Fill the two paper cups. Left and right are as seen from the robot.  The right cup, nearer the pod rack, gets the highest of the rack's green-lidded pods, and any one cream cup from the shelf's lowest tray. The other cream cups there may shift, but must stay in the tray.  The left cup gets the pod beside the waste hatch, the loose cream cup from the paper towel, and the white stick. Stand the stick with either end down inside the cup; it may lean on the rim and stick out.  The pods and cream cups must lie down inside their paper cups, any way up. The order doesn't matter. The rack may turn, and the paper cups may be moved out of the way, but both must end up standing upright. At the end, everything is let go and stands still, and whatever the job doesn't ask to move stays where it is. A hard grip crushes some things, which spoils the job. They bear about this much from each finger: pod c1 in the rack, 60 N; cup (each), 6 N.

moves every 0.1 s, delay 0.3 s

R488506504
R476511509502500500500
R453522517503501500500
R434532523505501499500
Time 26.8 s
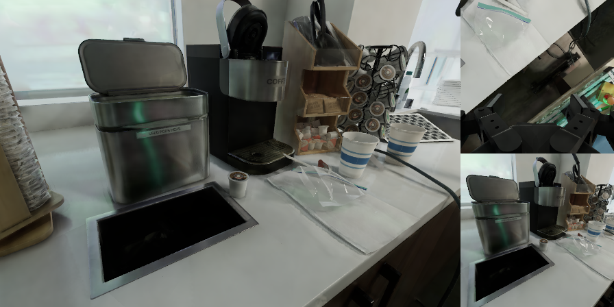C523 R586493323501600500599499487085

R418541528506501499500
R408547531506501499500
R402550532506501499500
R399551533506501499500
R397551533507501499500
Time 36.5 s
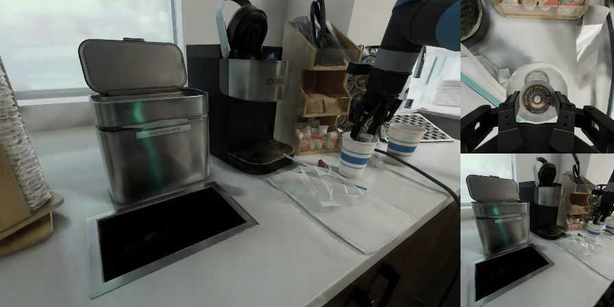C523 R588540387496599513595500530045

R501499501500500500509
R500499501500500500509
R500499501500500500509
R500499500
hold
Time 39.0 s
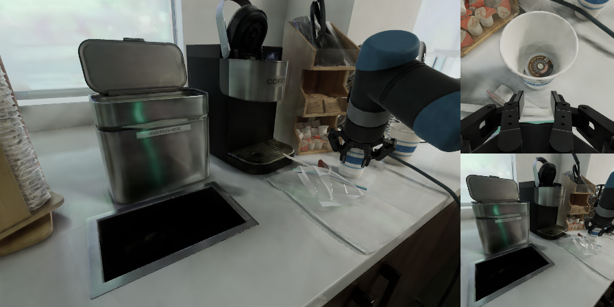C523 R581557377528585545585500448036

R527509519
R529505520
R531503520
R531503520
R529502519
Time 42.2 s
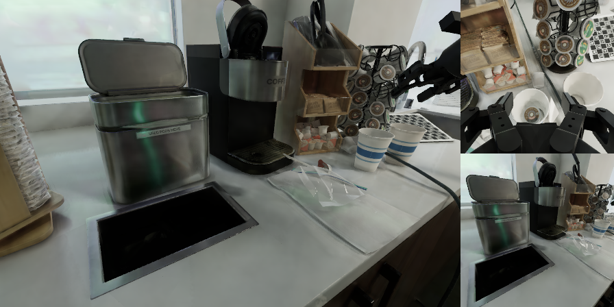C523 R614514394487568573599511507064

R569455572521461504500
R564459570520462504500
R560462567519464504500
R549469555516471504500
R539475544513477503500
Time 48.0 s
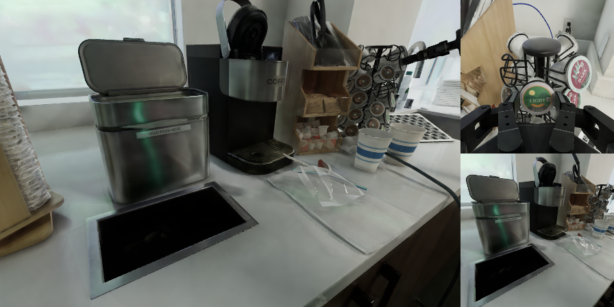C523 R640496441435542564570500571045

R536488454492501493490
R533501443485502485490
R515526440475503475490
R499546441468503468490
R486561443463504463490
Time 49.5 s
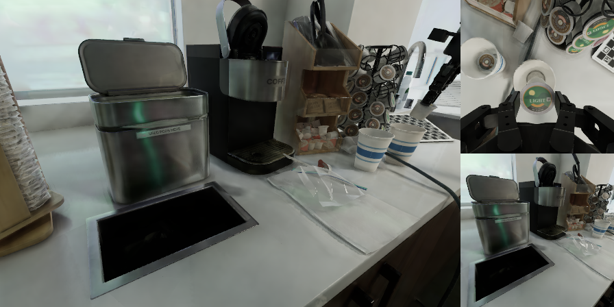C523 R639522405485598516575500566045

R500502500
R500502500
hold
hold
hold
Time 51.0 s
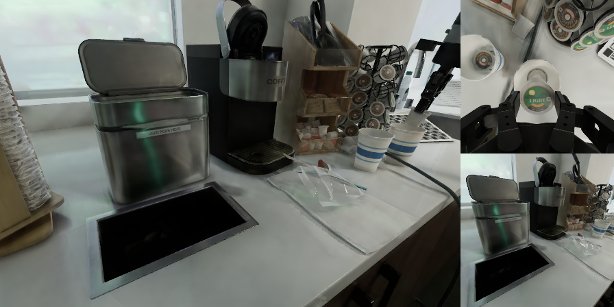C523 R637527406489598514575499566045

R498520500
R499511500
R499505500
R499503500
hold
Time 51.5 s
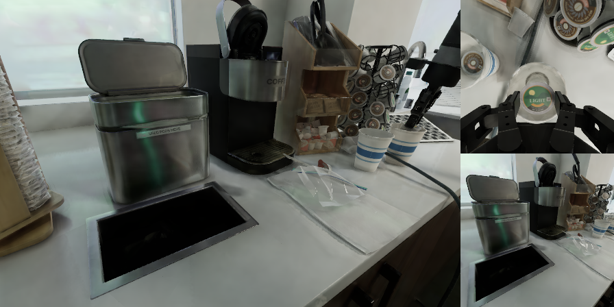C523 R636538408489598514575499566045

hold
R500500500499500500514
R500499500499500500509
R500499500500500500509
R500499501500500500509
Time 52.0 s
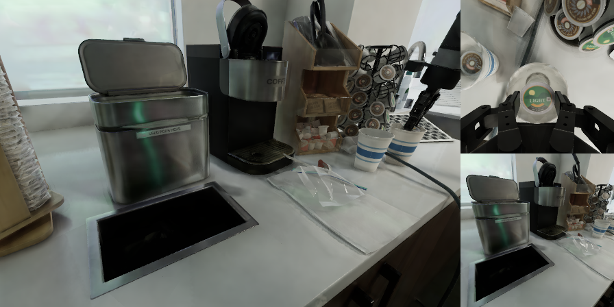C523 R635539408489598513575499566045

R500499501500500500508
hold
hold
hold
hold
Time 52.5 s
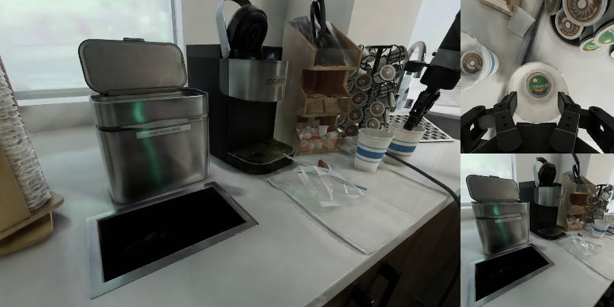C523 R635539408489599513575500566054

hold
R500487500500500500492
R500474499500500500492
R478466496510505506492
R456461492519509512490
R432467488529514518500
R415475485536517523500
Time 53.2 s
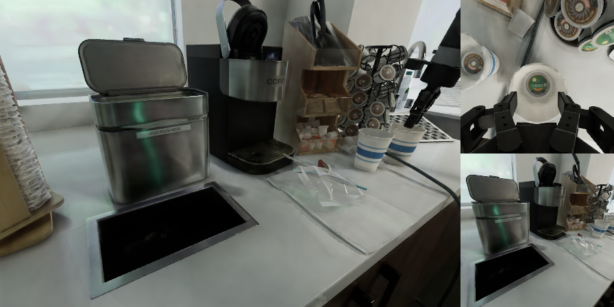C523 R635536408489598513576500566048

R404484485540519525500
R398490485543519527500
R396503494542518526500
R395515503540517526500
R403528516535515522500
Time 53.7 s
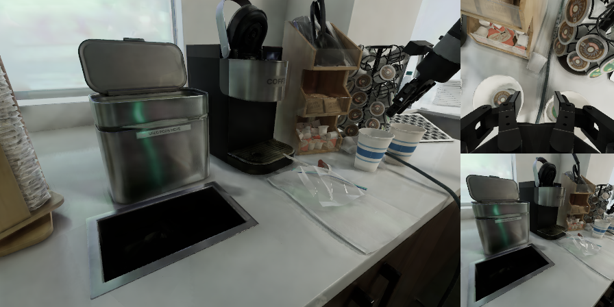C523 R616529407478587544585495553044

R409540527530513520500
R424541528523510516500
R439538526518508513500
R460527517511505508500
R477517510506503505500
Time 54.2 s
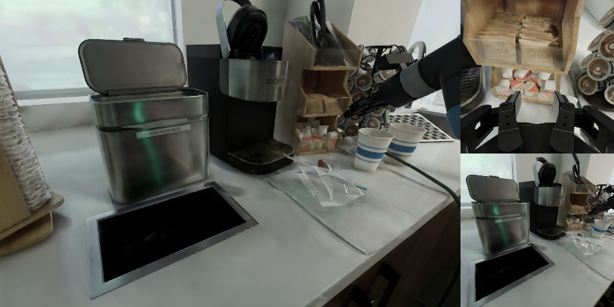C523 R586535412473557578594497535044

R488509505503501502500
R495504502
R498502501
hold
hold
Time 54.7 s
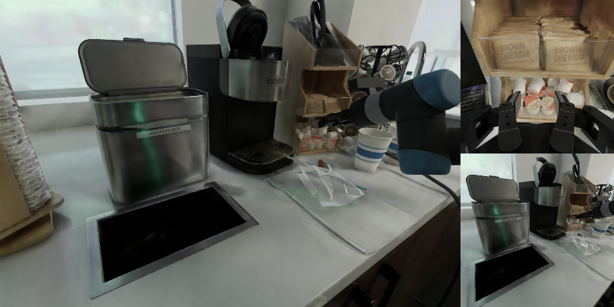C523 R577542417472548583595500531044

hold
hold
hold
R497506508
R494513516501499501500
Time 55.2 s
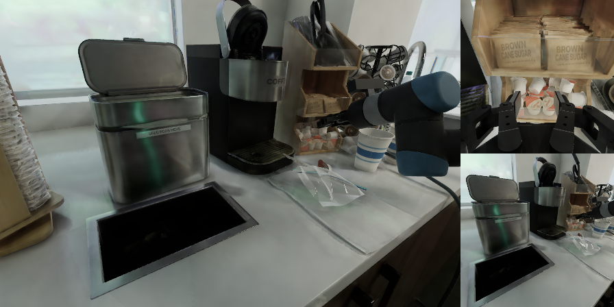C523 R577542417472547584595500531044

R489523528
R486530537502499501500
R484532539
R484531539
R486526535
R488521530
R490517526
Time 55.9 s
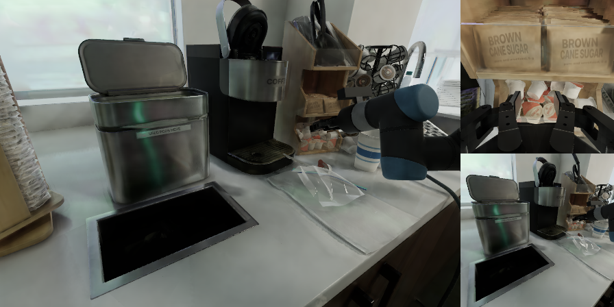C523 R574548425471546584595500532044

R491514523
R493510516
R495507511
R497505506
R499503503
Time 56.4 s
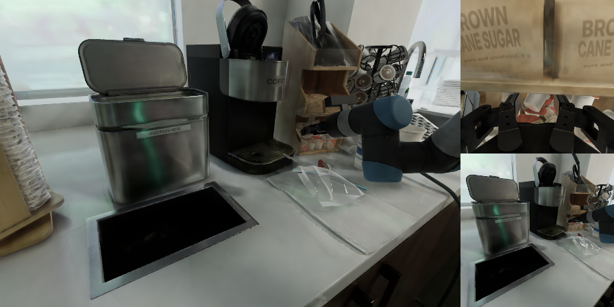C523 R571554435471545584595500532044

R500502501
hold
hold
hold
R500501500500499500460
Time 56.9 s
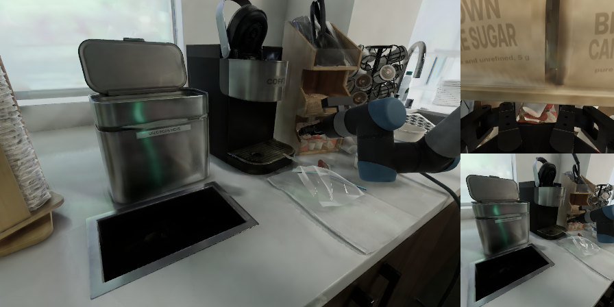C523 R570556437471545584595500532044

R500500500500499500460
R500500500500499500460
hold
R500500500500500500465
R500500500500500500465
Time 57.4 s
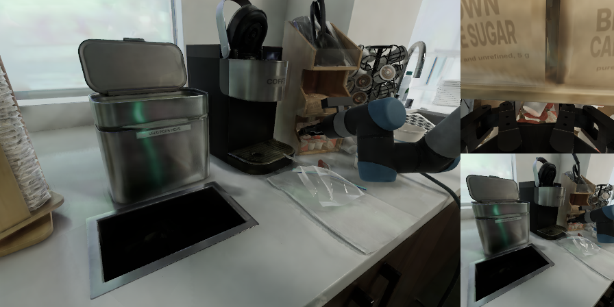C523 R570556437471546584594500533039

R500500500500500500465
hold
R503494493
R506489485
R513479469
R518470454
R524461439
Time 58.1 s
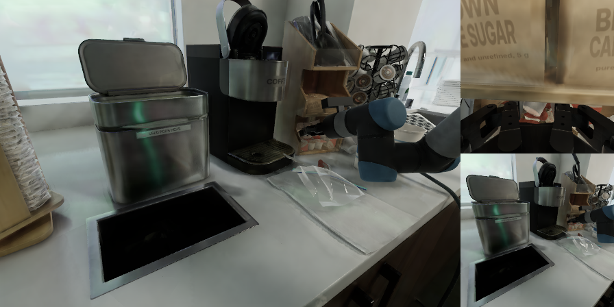C523 R570556436470546584594500533035

R529454427
R539447426496498497490
R547442429491496495490
R561444442483494491490
R572447454477491488490
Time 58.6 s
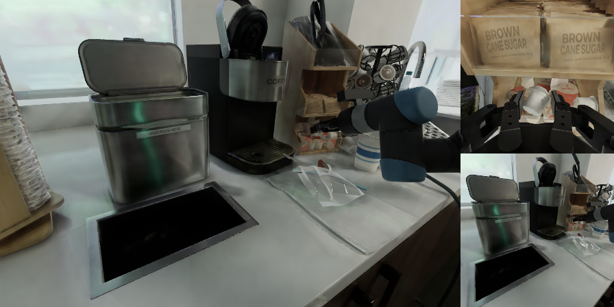C523 R576546420470546584594500533035

R585461470473490486490
R593472481471489485490
R599484491471489485490
R603492499471489485490
R598497503473490486490
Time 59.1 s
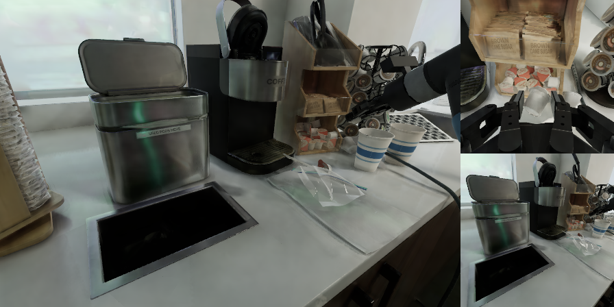C523 R594532407471564571592498539035

R593499505475491487490
R576500504480492490490
R561501504484494492490
R541501502490496495490
R525500501494497497490
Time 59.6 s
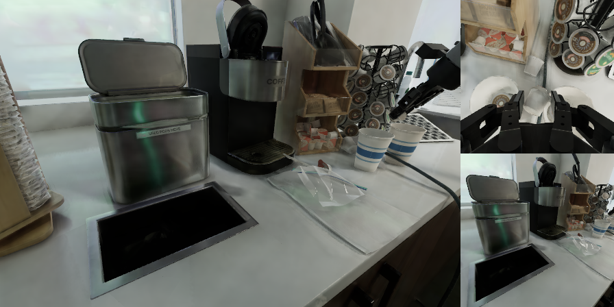C523 R624531405475585546587499549035

R514500501497499498490
R507500500
R504500500
R502500500
hold
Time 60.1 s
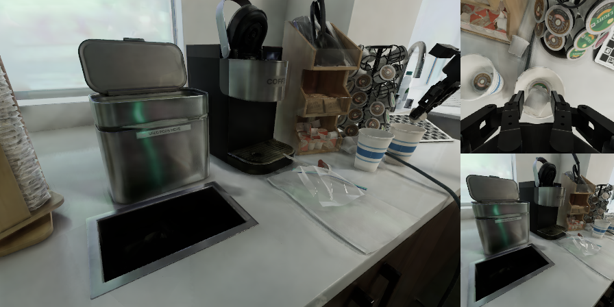C523 R636531406478591535585500553035

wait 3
R498509502
R497518504
R496525505
R496529505
R496524504
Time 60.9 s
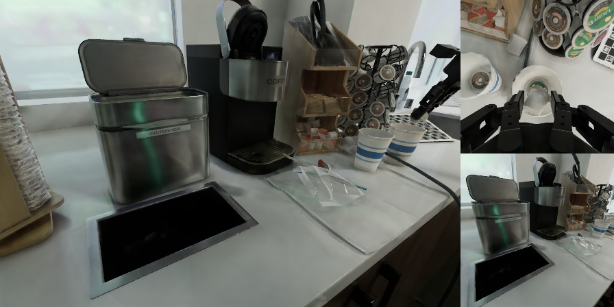C523 R637532406478591535585500553035

R497517502
R497511501
R498506500
R498504499
R498503499
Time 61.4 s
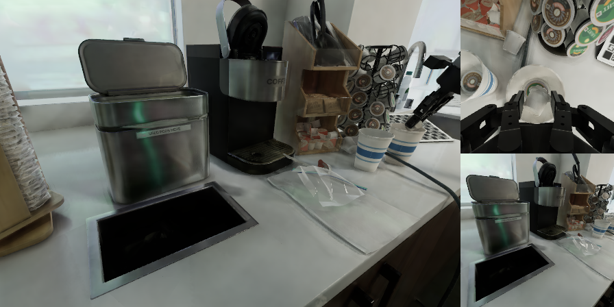C523 R636538407478591535585500553035

R498502499
R498501499
hold
hold
hold
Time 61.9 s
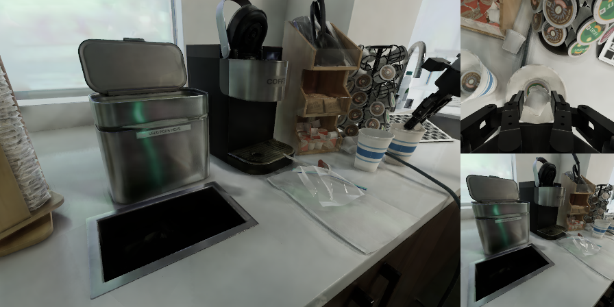C523 R636539407478591535585500553035

R500499500500500500514
R500499501500500500508
R500499500500500500508
R500499500500500500508
R501499500500500500508
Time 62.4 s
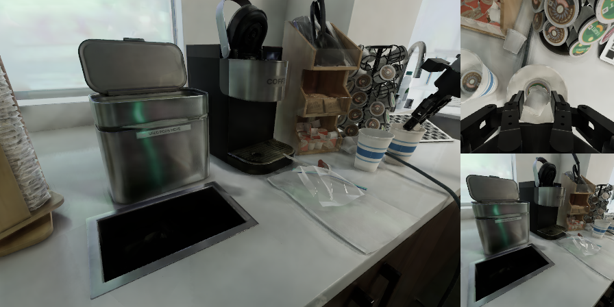C523 R635539407478591534585500553035

hold
hold
hold
R504487496
R506475492
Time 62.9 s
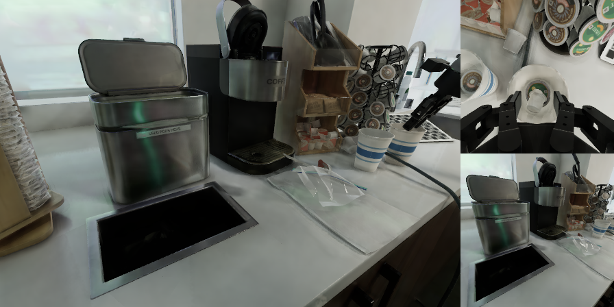C523 R635539407478591534585500553043

R485468483500495499500
R463465476499491498500
R435474473498486497500
R414483471497483497500
R400493471497481496500
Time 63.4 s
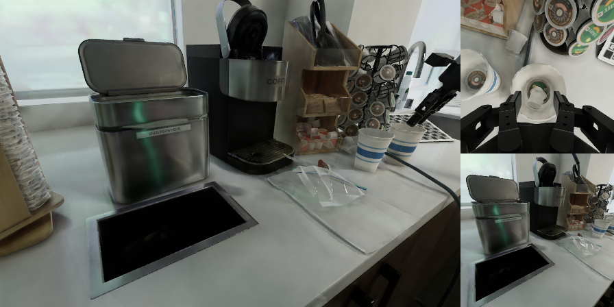C523 R635535405478591534584500554043

R393499471497480496500
R389505470497480496500
R387509470496481496500
R388516470497483497500
R388522471497485497500
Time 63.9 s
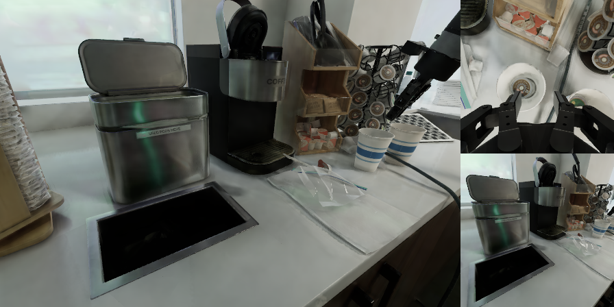C523 R606530398475593526572499569043

R394528473498488498500
R400532475498491498500
R418529480499494499500
R435525484499496499500
R457517489
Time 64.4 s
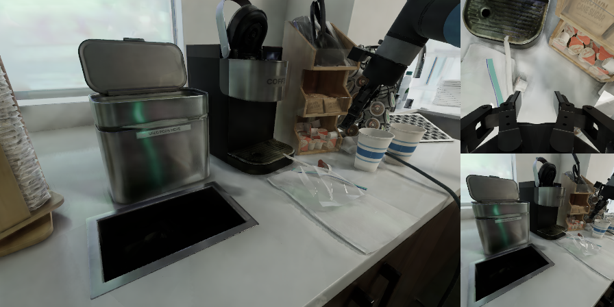C523 R576535391474595520561500579043

R474511493
R486507497
R493504499
R496503500
R498502500
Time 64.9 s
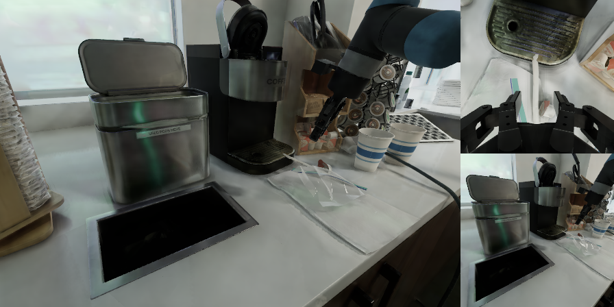C523 R558541387474595518557500582043

hold
hold
hold
hold
R499509502500500500482
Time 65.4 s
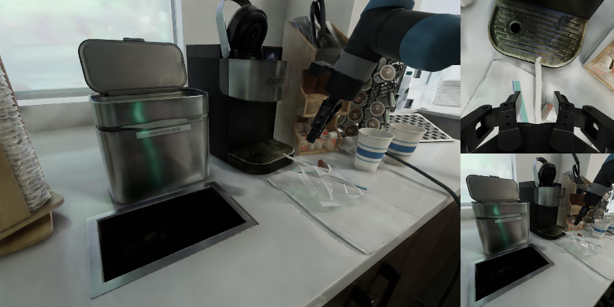C523 R556542387475595518557500582043

R496518503500500500482
R492535506500500500482
R488549507
R487552507500500500493
R487550507
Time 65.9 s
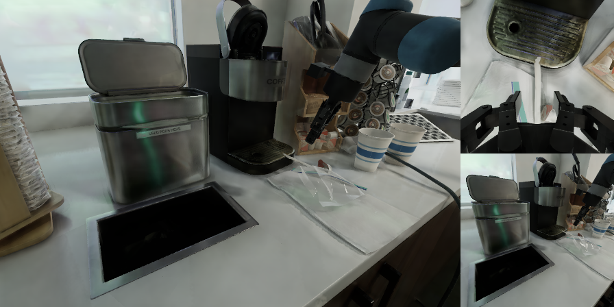C523 R556543388475595518557500582038

R489542505
R491535504
R494524502
R496516500
R498509499
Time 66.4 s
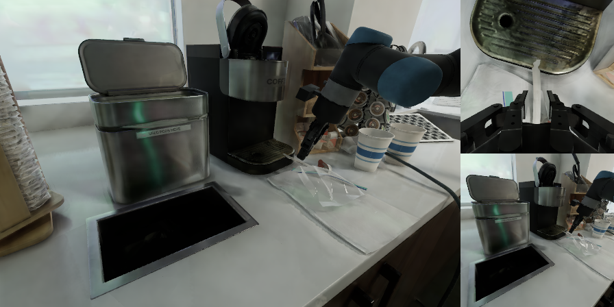C523 R553557390474595518557500582025

R499505499
R500503498
R500502498
R500502498
hold
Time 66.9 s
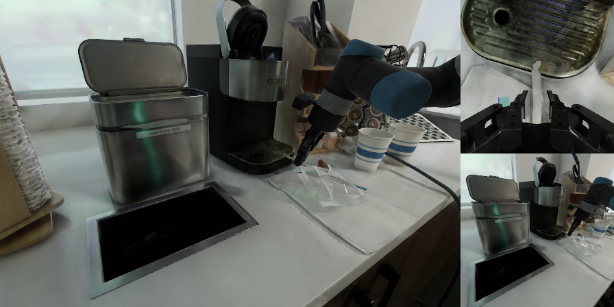C523 R551561391474595518557500582025

hold
hold
hold
hold
R500499501500500500475
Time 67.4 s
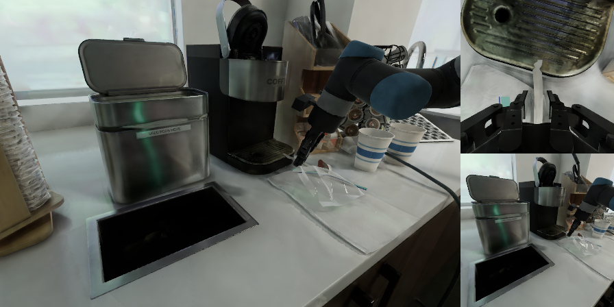C523 R551562391475595518557500582025

R500499501500500500475
R500499501500500500475
hold
R500499501500500500486
R500500501500500500488
R500500501500500500488
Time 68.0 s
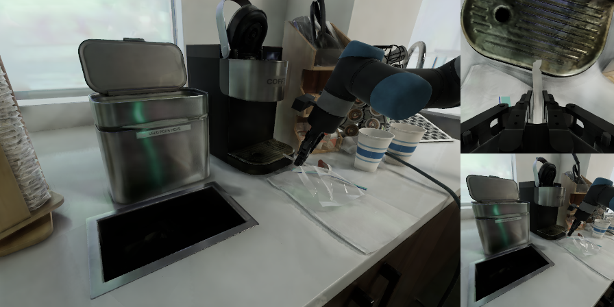C523 R551562391475595518557500582012

R501489500500500500488
R502478499
R509456497503501502490
R515437495507503505490
R524420492512506509490
R531409490515508512490
R537403489519511515490
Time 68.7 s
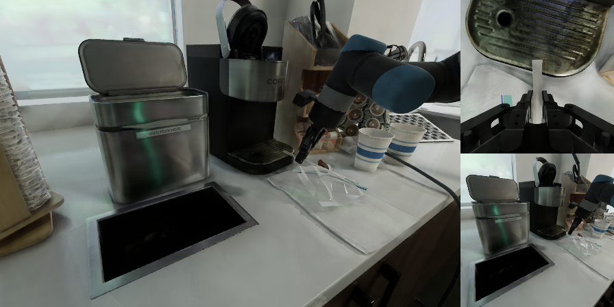C523 R552558390474595518557500582012

R541399490521512517490
R549403499527516522490
R556407509532518526490
R562417521537521530490
R566425529541523532490
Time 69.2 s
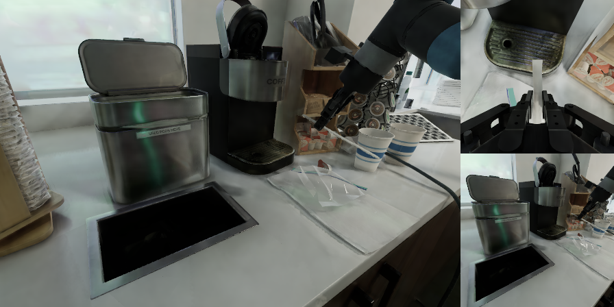C523 R561531388466587536565494576012

R568439537543524533490
R570450541544524534490
R567465543542523533490
R565478545541522532490
R555487539535518527490
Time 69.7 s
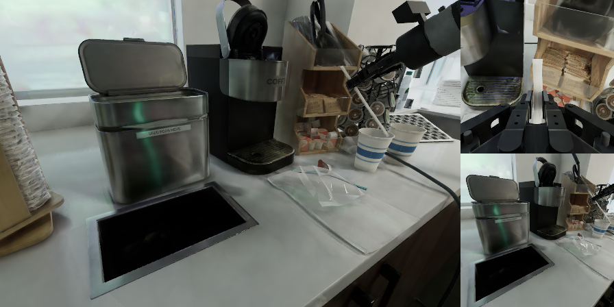C523 R580507396458554573583490556012

R547494533530516523490
R534498522522511517490
R521499513514507511490
R512500506508503506490
R506500502504502503490
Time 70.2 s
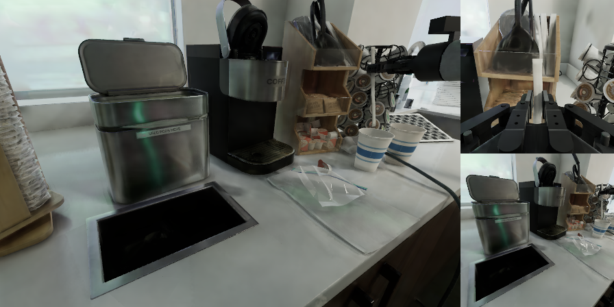C523 R597500408466511593594497534012

R503500501
hold
hold
hold
hold
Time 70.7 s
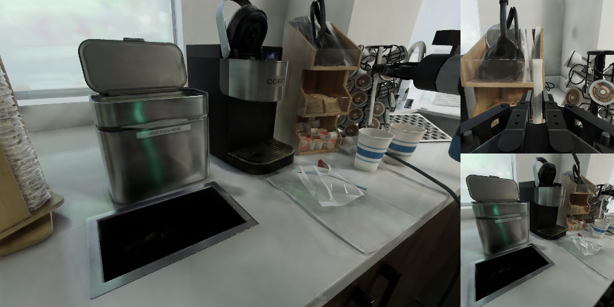C523 R601500410470500595595500530012

hold
R499510499
R498520499
R497534499
R496545499
R496548499
R497548499
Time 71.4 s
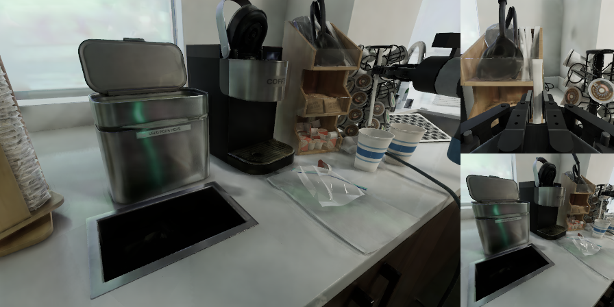C523 R601502410471500596596500529012

R498542498
R499537497
R499533496
R500530496
R500528495
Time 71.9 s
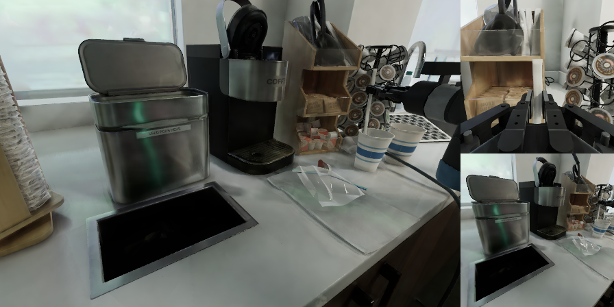C523 R600515410471499596596500529012

R501527495
R501526495
R501525495
R500519496
R500514496
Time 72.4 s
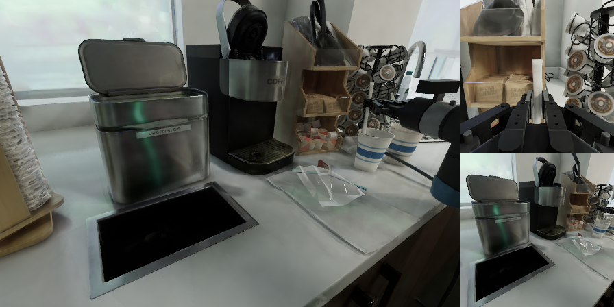C523 R601523409471499596596500529012

R500508497
R500505498
R500503499
R499502499
R499502499
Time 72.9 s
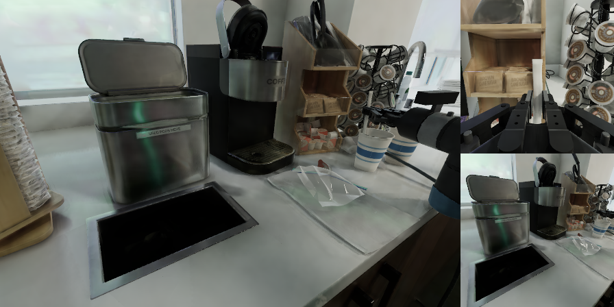C523 R601528408471499596596500529012

hold
R500500499500499500527
R500500500500499500527
R500499500500500500527
R500499500500500500527
